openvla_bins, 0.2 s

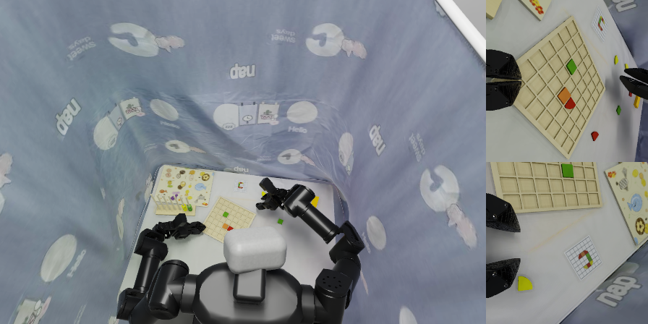R 89 209 1499, -43 16 89, 62 -66 42, 37. L -200 335 1462, 74 8 67, 35 81 -48, 0. Camera 1438, 1 -52 -85

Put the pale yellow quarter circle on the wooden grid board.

142 121 134 128 131 131 104 128 128 128 128 128 128 0
